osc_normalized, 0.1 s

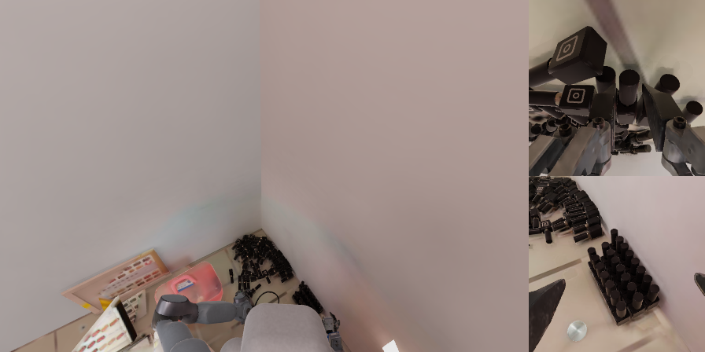R 297 -213 227, 80 11 -59, 15 -99 1, 101. L 459 162 31, 59 4 -80, -19 98 -9, 22. Camera -50 33 1539, 68 3 -73, 4 -100 0

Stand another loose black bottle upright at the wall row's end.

[0.000, 0.000, 0.000, 0.000, 0.000, 0.000, -1.00, 0.018, -0.002, -0.025, 0.000, 0.000, 0.000, 0.58]
